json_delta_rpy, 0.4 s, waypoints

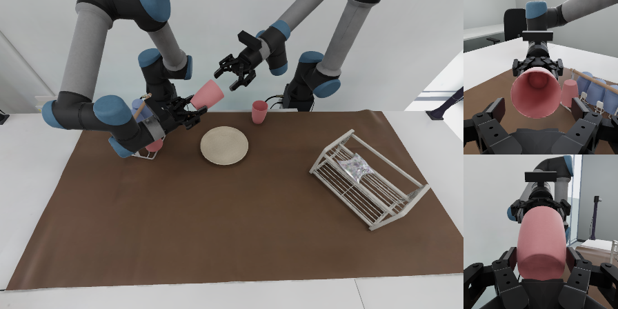R 422 -132 297, -62 78 4, 78 62 0, 62. L 349 -41 335, 57 -74 -35, -79 -61 0, 85. Camera 985 -38 801, -57 3 -82, 3 100 2

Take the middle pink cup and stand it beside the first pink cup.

{"right": {"position": {"x": 0.2, "y": 0.0, "z": -0.4}, "grip": 0.27}, "left": {"position": {"x": 35.5, "y": -43.4, "z": -19.0}, "rotation": {"roll": 0.0, "pitch": 0.3, "yaw": -1.6}}}
